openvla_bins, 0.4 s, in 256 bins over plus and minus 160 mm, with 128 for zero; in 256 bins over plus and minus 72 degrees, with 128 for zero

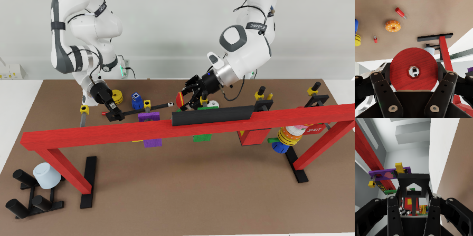R -217 -13 809, 62 62 -48, 10 55 83, 46. L 13 -58 812, -79 50 36, 14 72 -68, 70. Camera 876, 2 -58 -81

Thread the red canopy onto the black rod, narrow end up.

128 128 128 128 128 128 19 126 130 129 129 132 124 86
